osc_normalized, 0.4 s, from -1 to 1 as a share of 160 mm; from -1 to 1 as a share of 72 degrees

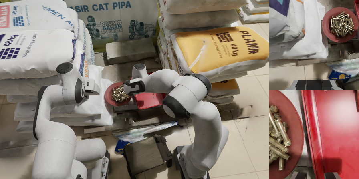R 450 20 208, -11 9 -99, 2 -100 -9, 20. L 302 322 473, 5 0 -100, -3 -100 0, 17. Camera -152 43 1302, 50 -1 -87, -5 -100 -2

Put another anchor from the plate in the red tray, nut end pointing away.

[-0.124, 0.436, -0.040, 0.021, 0.074, -0.044, 0.37, 0.000, 0.000, 0.000, 0.000, 0.000, 0.000, 0.54]
